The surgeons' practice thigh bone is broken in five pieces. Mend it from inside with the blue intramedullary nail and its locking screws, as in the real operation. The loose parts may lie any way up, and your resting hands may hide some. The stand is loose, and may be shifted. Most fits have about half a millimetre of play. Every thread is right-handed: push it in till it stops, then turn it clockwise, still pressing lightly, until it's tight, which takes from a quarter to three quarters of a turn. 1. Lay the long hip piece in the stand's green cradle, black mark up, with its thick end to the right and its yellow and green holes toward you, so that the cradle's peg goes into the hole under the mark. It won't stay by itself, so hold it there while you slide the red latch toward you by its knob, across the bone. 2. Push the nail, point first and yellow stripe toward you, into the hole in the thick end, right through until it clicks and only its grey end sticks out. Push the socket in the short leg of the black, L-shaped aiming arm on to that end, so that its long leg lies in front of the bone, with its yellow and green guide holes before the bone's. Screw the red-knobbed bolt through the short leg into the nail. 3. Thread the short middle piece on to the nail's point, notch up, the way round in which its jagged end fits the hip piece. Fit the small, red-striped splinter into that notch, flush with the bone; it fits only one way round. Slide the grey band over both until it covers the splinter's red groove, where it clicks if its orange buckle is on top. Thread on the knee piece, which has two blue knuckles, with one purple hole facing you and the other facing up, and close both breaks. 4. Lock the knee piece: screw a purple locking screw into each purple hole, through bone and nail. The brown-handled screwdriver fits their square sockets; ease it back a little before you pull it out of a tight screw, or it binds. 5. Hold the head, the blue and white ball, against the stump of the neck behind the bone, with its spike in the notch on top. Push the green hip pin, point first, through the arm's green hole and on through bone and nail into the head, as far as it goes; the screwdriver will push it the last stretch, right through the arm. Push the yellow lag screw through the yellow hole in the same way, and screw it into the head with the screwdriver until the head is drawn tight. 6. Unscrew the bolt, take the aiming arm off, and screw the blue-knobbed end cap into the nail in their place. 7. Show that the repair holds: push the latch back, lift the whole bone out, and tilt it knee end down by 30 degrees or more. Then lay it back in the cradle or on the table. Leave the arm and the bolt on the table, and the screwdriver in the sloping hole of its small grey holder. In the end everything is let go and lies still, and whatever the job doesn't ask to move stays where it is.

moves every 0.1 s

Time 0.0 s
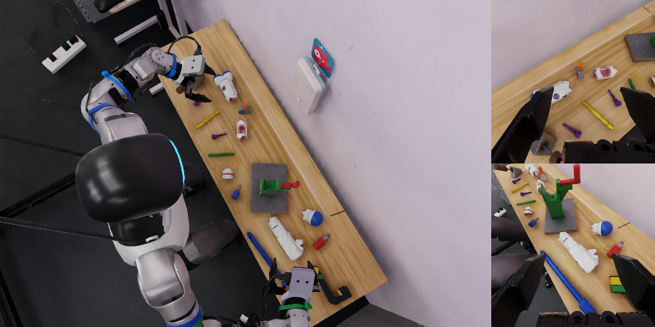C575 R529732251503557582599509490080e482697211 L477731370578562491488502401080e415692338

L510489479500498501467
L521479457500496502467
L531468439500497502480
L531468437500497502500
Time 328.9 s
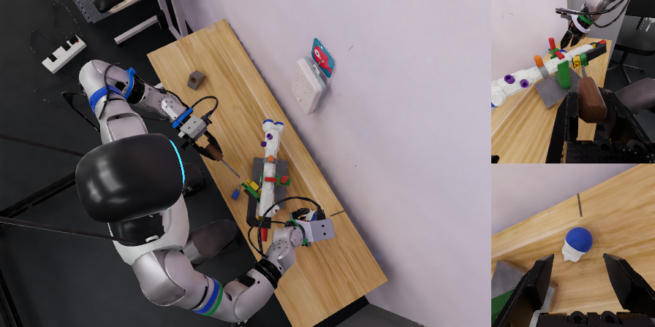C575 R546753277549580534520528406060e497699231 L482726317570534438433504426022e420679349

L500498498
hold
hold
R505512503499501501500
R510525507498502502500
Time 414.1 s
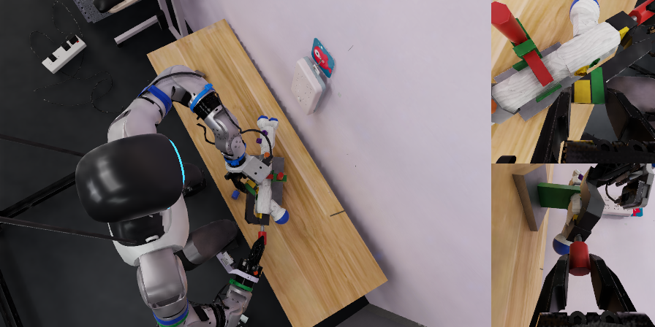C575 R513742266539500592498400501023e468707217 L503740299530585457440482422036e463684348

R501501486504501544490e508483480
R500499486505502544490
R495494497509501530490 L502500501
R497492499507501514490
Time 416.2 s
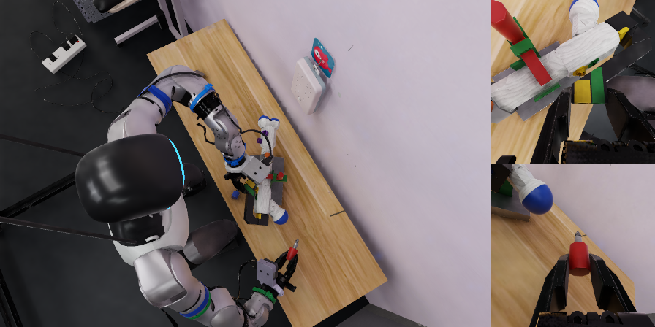C575 R534748255557526578576447462022e488705226 L502740299529585456439481423036e463684348

R517516511505519531490e452509477
R514526530510523541490e433521472
R508529548513518539490e423537480
R516524555512519535490e425549501
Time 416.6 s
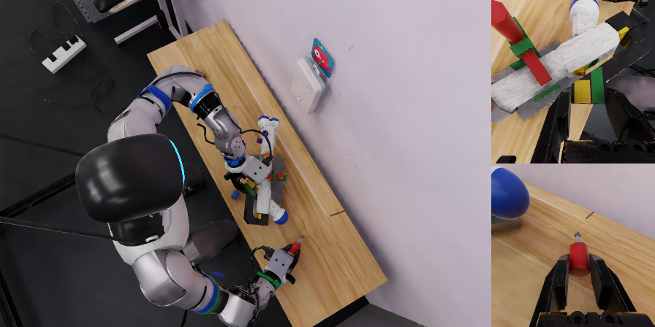C575 R536758262560542568579484441022e494700226 L502740299529585456439481423036e463684348

R518520542507515524490e434549517
R515519526503509515490e447543528
R507515510500503506490e458535529
R504511502e467527528
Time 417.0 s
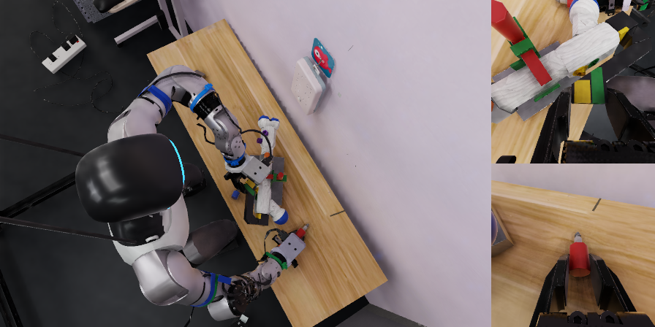C575 R540765269560549563572500431022e489706229 L502740299529585456439481423036e463684348

R501504502e470522520
R500500505e472518515
R499500505e473516511
R499500505e473516511
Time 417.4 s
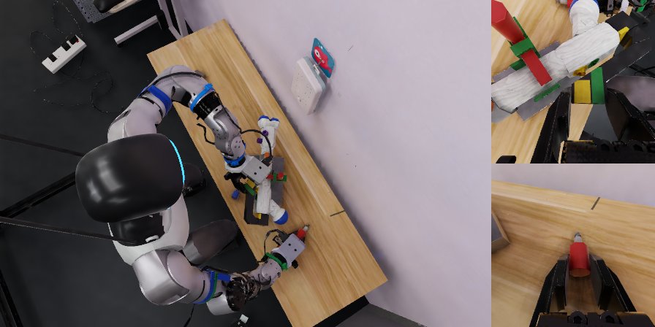C575 R541766269561548563573499431022e488707231 L502740299529585456439481423036e463684348

R498499506e474516511
R498499506e474515510
R498500505e473516510
R499500504e473516511
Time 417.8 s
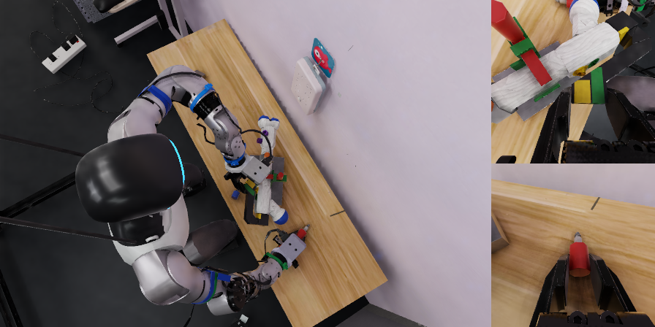C575 R541766269561548563573499431022e488707231 L502740299529585456439481423036e463684348

R499500503e473517511
R499500503e472517510
R499500502e472517509
Re472516509
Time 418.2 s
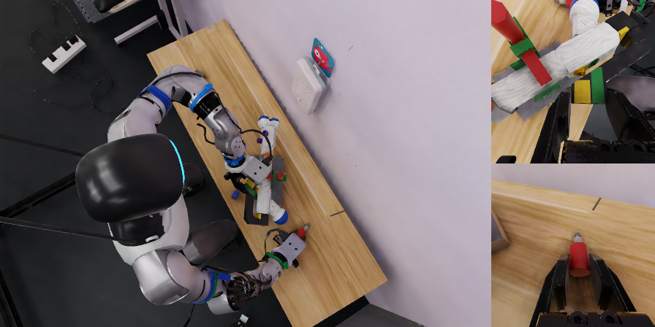C575 R541766270560548564573499432022e488707231 L502740299529585456439481423036e463684348

Re472516509
Re472516509
R500500500500500500516
R500500500500500500516
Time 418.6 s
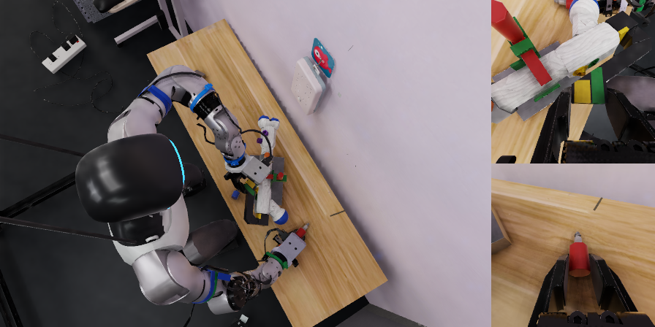C575 R540766270559549564574499432030e488707231 L502740299529585456439481423036e463684348

R500499500500500500513
R501498499
R502499499
R502500498
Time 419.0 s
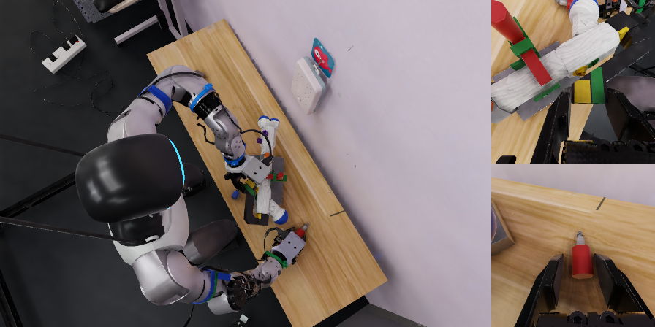C575 R540766270559549564574499433037e488707231 L502740299529585456439481423036e463684348

R502499497
R501498501
hold
hold
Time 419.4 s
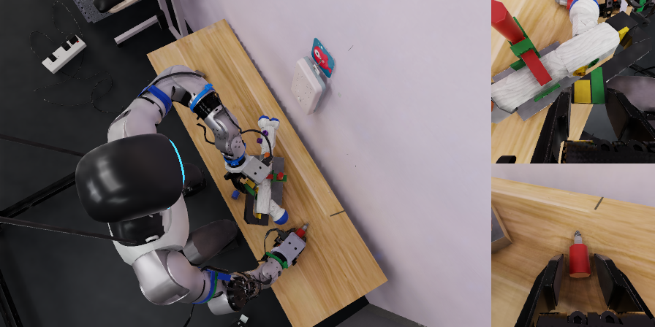C575 R540766270559549564574499433037e489707231 L502740299529585456439481423036e463684348

hold
hold
Re511494503
Re519490512
Re522489522
